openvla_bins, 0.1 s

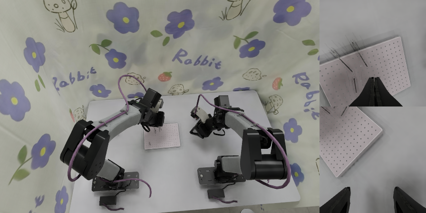R 169 109 895, -56 30 77, 61 -49 63, 46. L -4 74 888, 35 27 90, 93 4 -38, 0. Camera 898, -1 -52 -86

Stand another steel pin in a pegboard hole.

128 128 128 128 128 128 132 135 131 125 139 134 134 0
